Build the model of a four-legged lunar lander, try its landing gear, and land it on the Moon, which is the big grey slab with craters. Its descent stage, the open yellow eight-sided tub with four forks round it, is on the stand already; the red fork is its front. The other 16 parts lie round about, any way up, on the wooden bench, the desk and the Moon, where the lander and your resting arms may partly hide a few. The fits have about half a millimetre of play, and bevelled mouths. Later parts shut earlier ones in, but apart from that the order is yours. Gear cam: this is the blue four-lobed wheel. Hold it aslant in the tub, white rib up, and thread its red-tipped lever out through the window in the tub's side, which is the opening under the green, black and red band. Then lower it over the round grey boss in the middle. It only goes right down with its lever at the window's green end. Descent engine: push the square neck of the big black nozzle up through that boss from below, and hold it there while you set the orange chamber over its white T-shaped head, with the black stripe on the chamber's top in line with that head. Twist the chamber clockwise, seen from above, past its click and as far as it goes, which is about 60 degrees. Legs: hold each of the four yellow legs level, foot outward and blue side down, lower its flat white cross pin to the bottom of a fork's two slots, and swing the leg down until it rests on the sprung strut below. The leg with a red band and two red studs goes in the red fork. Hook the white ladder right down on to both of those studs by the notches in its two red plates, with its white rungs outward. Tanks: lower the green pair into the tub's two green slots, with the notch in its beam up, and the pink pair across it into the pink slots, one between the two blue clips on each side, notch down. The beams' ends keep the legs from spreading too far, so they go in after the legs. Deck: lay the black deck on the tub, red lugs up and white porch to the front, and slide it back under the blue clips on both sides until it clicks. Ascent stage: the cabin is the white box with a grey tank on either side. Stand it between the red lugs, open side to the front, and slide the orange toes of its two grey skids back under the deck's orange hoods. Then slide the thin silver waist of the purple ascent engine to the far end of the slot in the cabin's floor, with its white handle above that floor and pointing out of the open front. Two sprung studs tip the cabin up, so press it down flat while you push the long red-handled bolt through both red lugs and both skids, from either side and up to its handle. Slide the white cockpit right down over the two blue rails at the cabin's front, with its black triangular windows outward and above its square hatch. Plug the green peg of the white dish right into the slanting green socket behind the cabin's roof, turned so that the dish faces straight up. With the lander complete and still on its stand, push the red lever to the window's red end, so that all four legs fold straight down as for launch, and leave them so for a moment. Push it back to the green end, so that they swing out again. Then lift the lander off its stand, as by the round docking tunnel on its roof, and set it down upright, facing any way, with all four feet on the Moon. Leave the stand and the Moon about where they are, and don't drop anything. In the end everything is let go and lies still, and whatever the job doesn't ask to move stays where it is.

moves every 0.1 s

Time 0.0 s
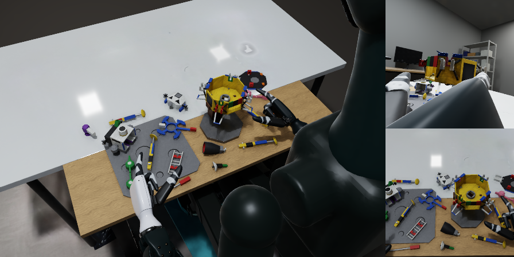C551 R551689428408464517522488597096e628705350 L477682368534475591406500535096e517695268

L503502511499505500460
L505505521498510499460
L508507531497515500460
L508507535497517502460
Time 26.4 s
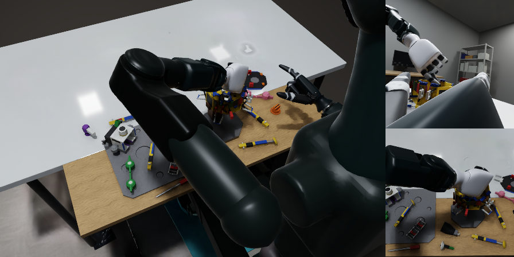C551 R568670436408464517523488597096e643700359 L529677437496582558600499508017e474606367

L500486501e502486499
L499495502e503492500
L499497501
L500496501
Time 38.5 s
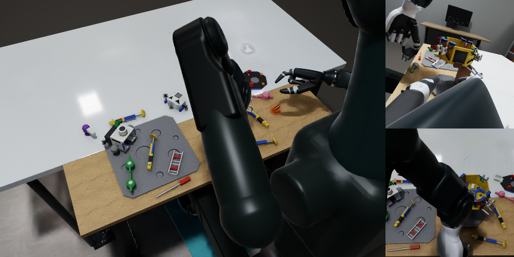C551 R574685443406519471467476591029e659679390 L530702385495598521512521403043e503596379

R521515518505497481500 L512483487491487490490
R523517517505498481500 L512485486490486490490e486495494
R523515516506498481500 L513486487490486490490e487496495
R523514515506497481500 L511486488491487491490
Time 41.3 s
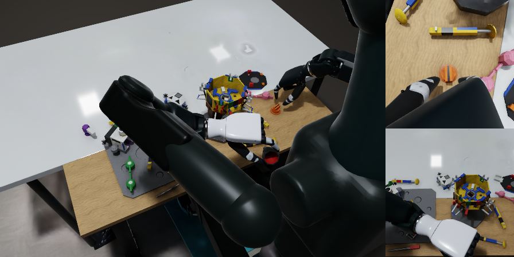C551 R583715455464590477439496579029e653660411 L553677371578553467561424523043e466620363

Re502492503 L504498506487488493490e488523487
Re502492504 L504498506487488493490e487525485
R501498502 L503498507486488493490
R500498502 L503499506486488493490
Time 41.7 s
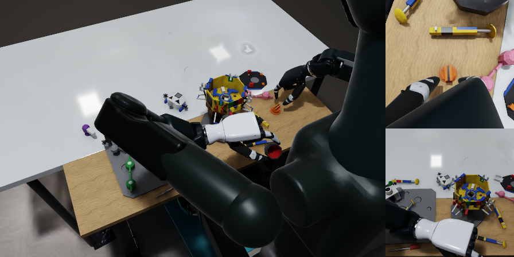C551 R583715456464590477439496579028e653659412 L554676374588539472548426547043e463628358

L502500506486489493490
R500502498 L502501505485489493490e491523484
L501502506485490494490e491524483
L500502505485490493490
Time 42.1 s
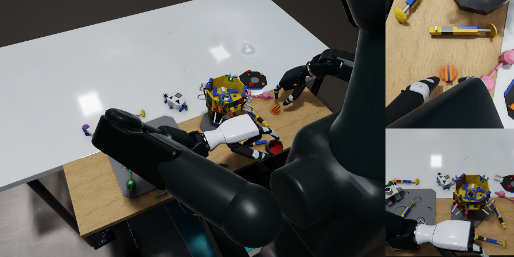C551 R583715456464590477439497579028e654658412 L555676377594526479534435568043e460635354

L500503505485490493490
Re501493503 L500503503484491493490
Re501493503 L500504502484492493490e495520484
R501497502 L500504501484493493490e494521482
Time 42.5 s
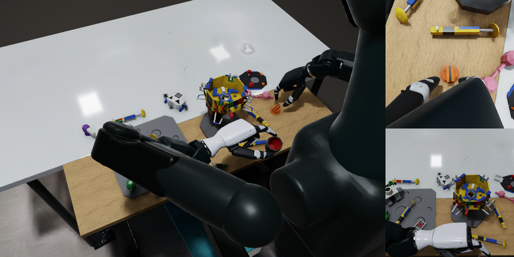C551 R584716455465590476439497579028e654657413 L555677379598514486519449584043e459641350

R500497502 L499502500490495495490
L499501498497498498490
R500502499
hold
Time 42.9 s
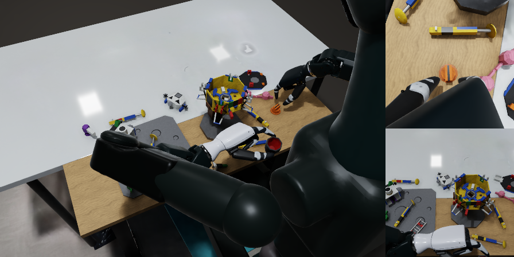C551 R583715456465591477439497579028e654657413 L555678379599510488515454587043e458644347

hold
hold
L500501501493498497490
L499502501486495494490
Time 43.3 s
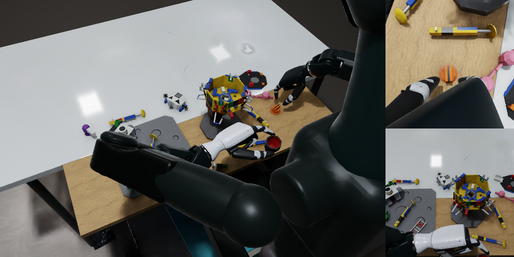C551 R583715455464590476439497579028e654657413 L555677380599507491511458590043e458645347

L500503498484495493490
L500503495483496492490e497517484
L499502495483496491490e496519481
L497501497483495489490
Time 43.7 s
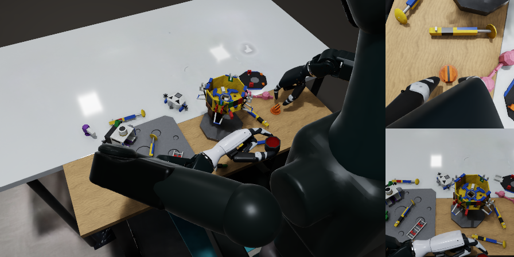C551 R583715455464590476439497579028e654657413 L554678379600496496503477597043e457649343

L497501497484496489490
L498500498484496490490
L495499499484494488490e499525467
Re501494503 L497499497485496488490e500524469
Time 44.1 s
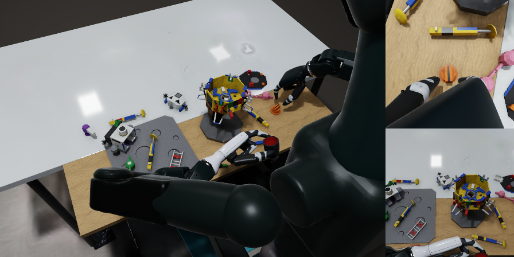C551 R583715455464590476439497579028e654657413 L553678379598481506495502600043e456658332

Re500494503 L496498498485495487490
R501498502 L496498497485496487490
R500498502 L496497498486496487490
L495496499486496487490
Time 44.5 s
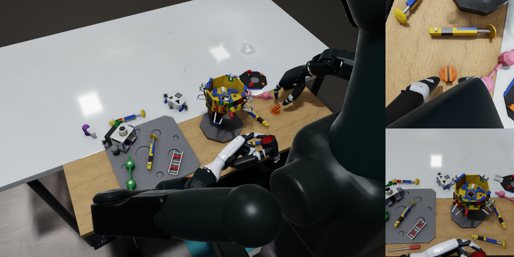C551 R583715456464590476439496579028e654655413 L552677379593467517491524597043e457665323

L495497499486496486490
L495497500486496486490e507517475
L495498501486496486490
L494499501487496486490
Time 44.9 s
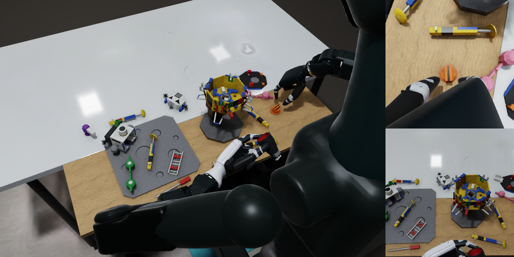C551 R583715456465590476439497579028e654655413 L549676379584455530492545589043e459670315

L495500501487497487490e509516477
L495499501487497486490e511517474
L494501501487496486490
L495503502487496486490
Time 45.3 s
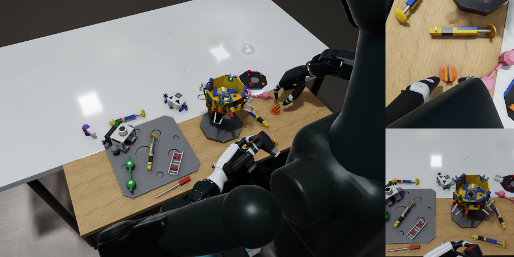C551 R583715455464590476439497579028e654655414 L547677381573447544497561579043e462675307

Re500494502 L496503502487496486490e513515479
Re500494503 L497502502487497486490e516517475
R501498502 L498504501486497485490
R500498501 L498505501486497485490
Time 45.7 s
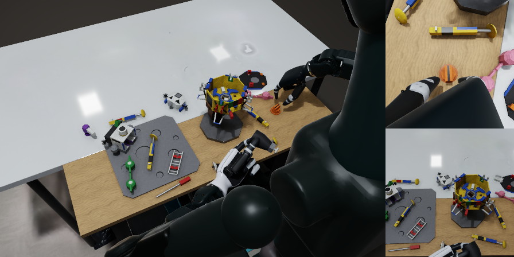C551 R583715456464590476439497579028e654654414 L545678382560444557507575566043e467680300

L500506501487498486490
L501506501487498487490e520515479
L501507501487498486490e524517475
L500506500487497484490
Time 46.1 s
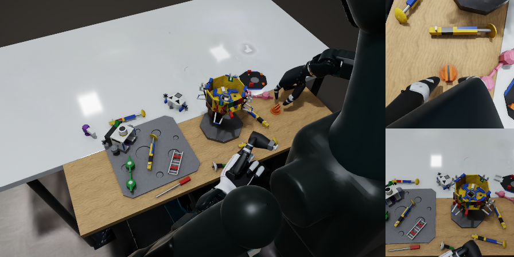C551 R583715455464590476439497579028e654654414 L545681383548446569520584551043e472684295

L502507500487499485490
L503507501488499485490
L502508502488499485490e519511487
L502509502488499485490e521512485
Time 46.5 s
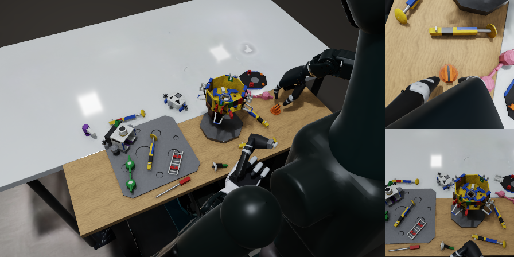C551 R583715455464590476439497579028e654654414 L546683383536451579537585536043e477687291

L501509503489498484490
L501509503489498484490
L501508504490499484490
L501507505490498484490
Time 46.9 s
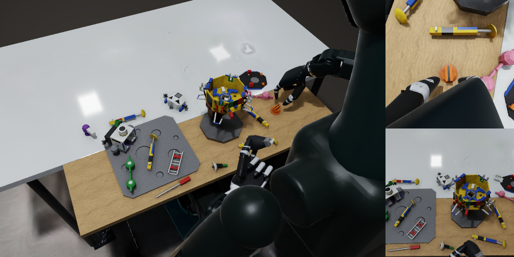C551 R583715455464590476439497579028e654654414 L546686384524457587556580524043e482690288

L500508507491498484490e517508496
Re500495503 L500509508491498483490
Re500495503 L498511510491497483490
R501498502 L498511511492496483490
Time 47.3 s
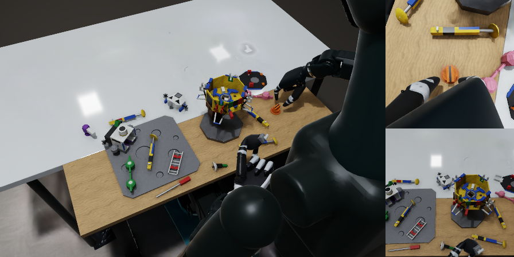C551 R583715455465590476439497579028e654653414 L545690388512466593572567516043e488693288

R500498502 L497512513492496483490
L496514515492495483490
L494515516492495484490
L494516517492494484490
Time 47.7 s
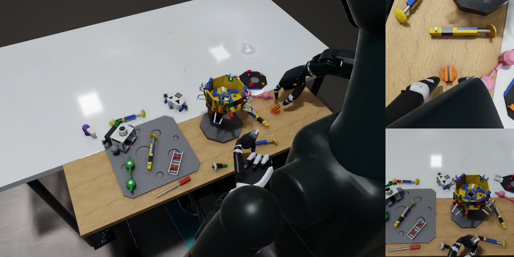C551 R583715455464590476439497579028e654652415 L543696393498477597585551514043e493696289

L494516516493494484490
L495516516493494483490
L495517515493494483490
L495517515494494483490
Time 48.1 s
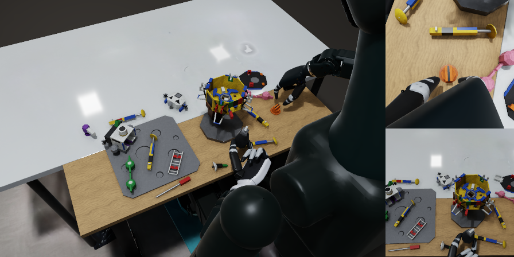C551 R583715455464590476439497579028e654652415 L540703399486489598593532516043e499698292

L497510509496496490490
L498507510498497494490
L497506512498498494490
L497506513498498494490
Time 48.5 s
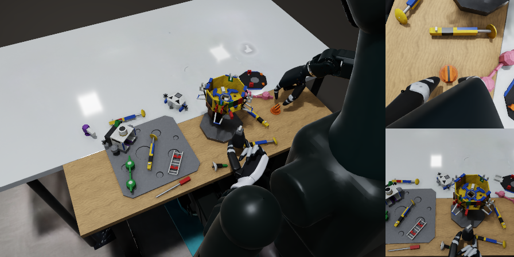C551 R583715455464590476439497579028e654652415 L539707403481496598595523519043e503699294

L498503512499499496490
L500501509
L500500508
L499500509e506502506
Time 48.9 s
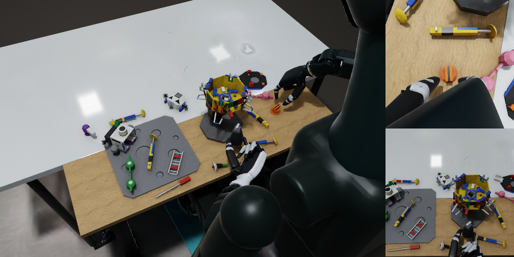C551 R583715455464590476439497579028e654652415 L538708406480497598596521520043e504700296

L499499510e507502506
L499499509
Re499495502 L500500507
Re499495502 L501499505
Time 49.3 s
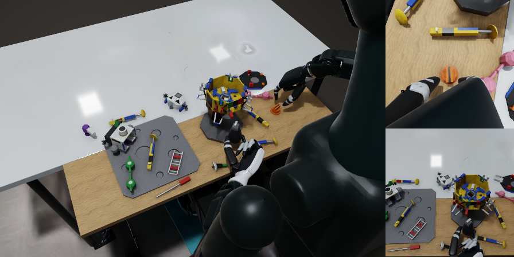C551 R583716455464590476439497579028e654652415 L537708408480497598596520520042e505700298

R500498502 L501498503
R500498502 L502498502
L502499501
L502499501
L501499501
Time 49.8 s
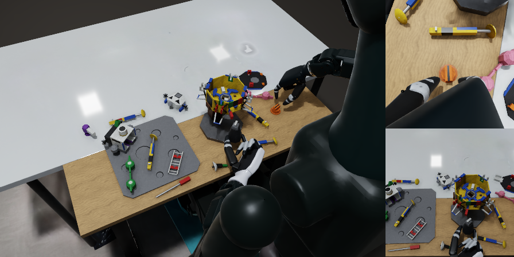C551 R583715456464590476439497579028e655651415 L537708409480497598596520520042e505700298

L501499501
hold
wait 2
L498499507500499499490
L496499513
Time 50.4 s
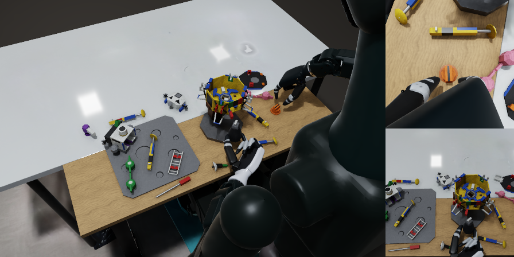C551 R583715455464590476439497579028e655651415 L537708410480497598596520520042e505700300

L494499520501498499490
L492499523501497499490
L491498526501497500490
L490496528
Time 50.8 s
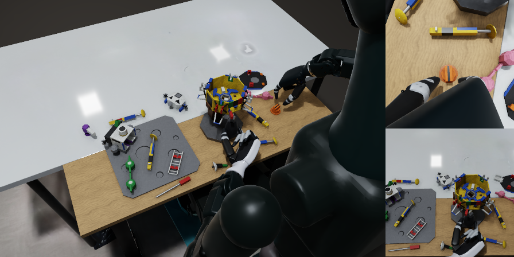C551 R583715455464590476439497579028e655651415 L535709419478497597595520522042e506700307

L493496519
L494496517e506500514
L494498517e507500514
L495499516
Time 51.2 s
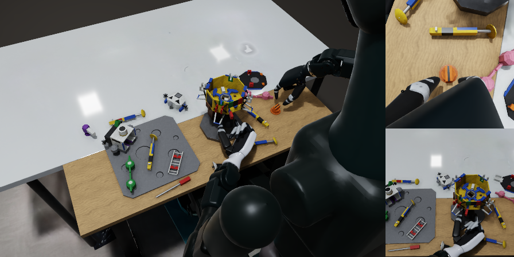C551 R583715455464590476439497579028e655651415 L532708425477497597595519523042e507700313

L495498514501499501490
L496498512
L497498510
L497497509
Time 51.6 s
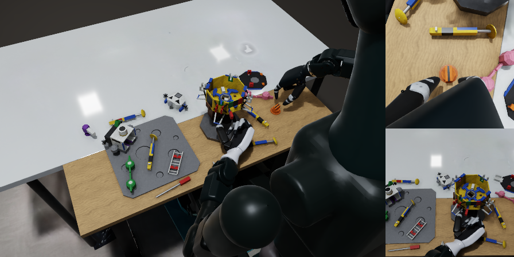C551 R583715455464590476439497579028e655651415 L531708430477496597595521523042e507699317

L498498506
L497499506501499500490
L496499506502499501490
L496498507
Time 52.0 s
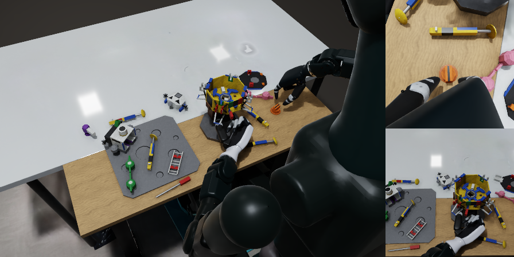C551 R583715455464590476439497579028e655651415 L531708432477495597595521524042e507698319

L497498505
L498498503
L499498501
hold
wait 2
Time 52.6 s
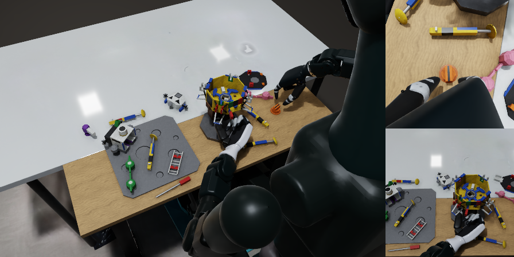C551 R583715455464590476439497579028e655651415 L530707433476494597595521524042e507698320

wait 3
L498499500500500501490
L497497500501500502490
L497497500
L498496500501500502490
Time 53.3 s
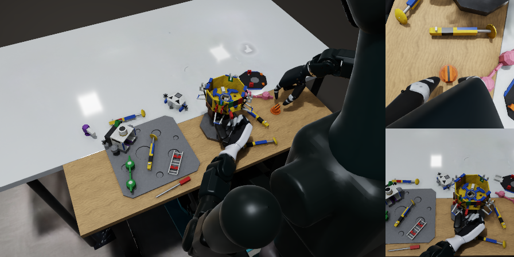C551 R583715455464590476439497579028e655651415 L530707433476493597594522525042e507698320

L499497500
L500498500
L500497500
L501496500501500501490
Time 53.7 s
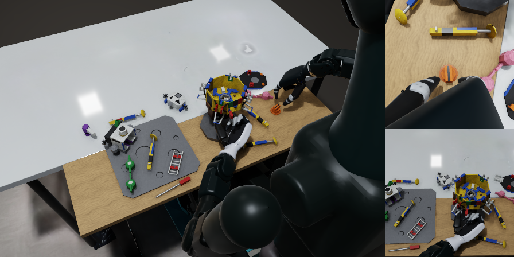C551 R583715455464590476439497579028e655651415 L530706433476492597594523525042e507698320

L500497499
L499499499499500500490
L499498499
L500497499
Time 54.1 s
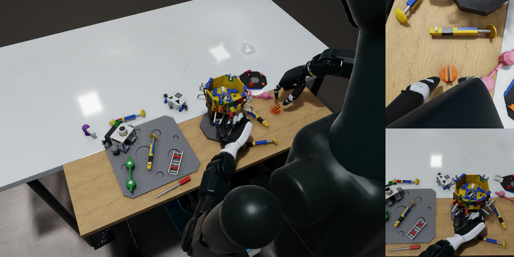C551 R583715455464590476439497579028e655651415 L530704433476491597594523525042e506698320

L499498499
L499498499
hold
hold
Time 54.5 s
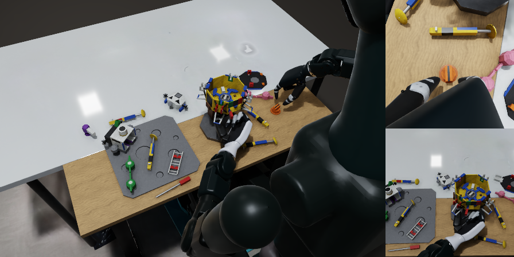C551 R583715455464590476439497579028e655651415 L529703433476491597594524526042e506698320

hold
hold
L501500499
L501498500
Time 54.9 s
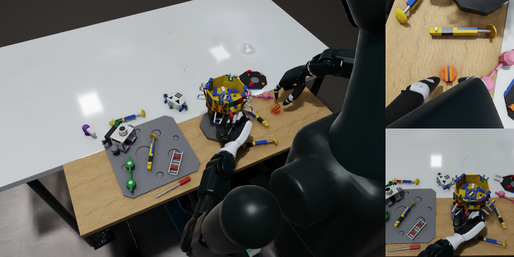C551 R583715455464590476439497579028e655651415 L529703433476492597594524525042e506698320

L501497500
L501495501
L500494501
L500494501
